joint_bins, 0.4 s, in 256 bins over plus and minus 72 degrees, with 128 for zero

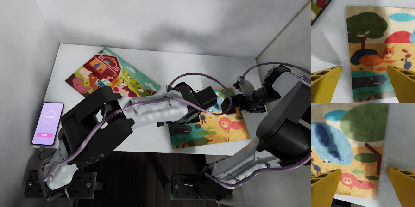R joints -33 108 69 -53 -9 -42, 284 -386 24, 6 15 -99, 16 -98 -14, 94. L joints -61 122 90 -47 -11 -70, 241 -142 25, 25 -6 -97, 16 -98 10, 94. Camera -8 -7 695, 41 -8 -91, 2 -100 10

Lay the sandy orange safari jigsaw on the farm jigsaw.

128 128 128 127 128 128 255 128 127 127 128 128 128 255
